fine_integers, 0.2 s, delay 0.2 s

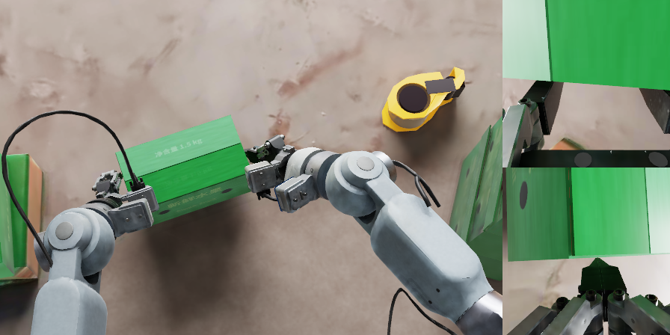R 544 -71 118, 58 41 -70, 77 1 64, 0. L 540 156 115, 45 -22 -87, -89 -1 -46, 60. Camera 114 63 1441, 29 -10 -95, -32 -95 0
54445,-7073,11832,17661,20818,11127,0,54025,15577,11486,-19861,20734,-7185,5951

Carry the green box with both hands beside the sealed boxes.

58135,39,13205,17384,21195,12579,44,58369,16835,12535,-19523,21246,-7876,6025
